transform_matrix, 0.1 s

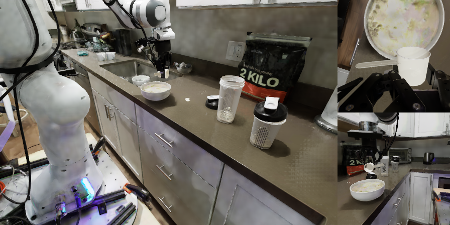R 502 152 145, 8 -2 -100, 91 41 6, 45. Camera -23 -491 408, 56 66 -50, 76 -65 0
matrix: -0.410 0.908 0.080 0.502 0.910 0.413 -0.023 0.152 -0.054 0.063 -0.997 0.145; gripper: 0.045

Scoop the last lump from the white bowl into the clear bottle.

matrix: -0.422 0.903 0.074 0.498 0.904 0.426 -0.036 0.153 -0.064 0.051 -0.997 0.141; gripper: 0.005
